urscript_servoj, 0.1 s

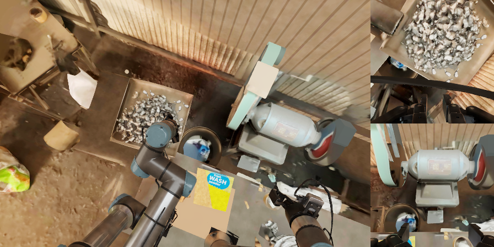R joints -72 -53 -111 -79 83 -165, 367 -240 422, 47 1 -88, 1 -100 -1, 88. L joints 81 -107 115 -117 -87 41, 462 256 289, 32 0 -95, 72 65 24, 27. Camera 301 143 1234, 20 7 -98, 38 -92 1
servoj([-1.2604, -0.9263, -1.9331, -1.3760, 1.4444, -2.8762]) # right
rq_move(0) # right
servoj([1.4181, -1.8625, 2.0139, -2.0450, -1.5225, 0.7176]) # left
rq_move(177) # left

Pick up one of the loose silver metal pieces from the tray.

servoj([1.4719, -1.6444, 1.9463, -2.0761, -1.5496, 1.3736]) # left
rq_move(179) # left
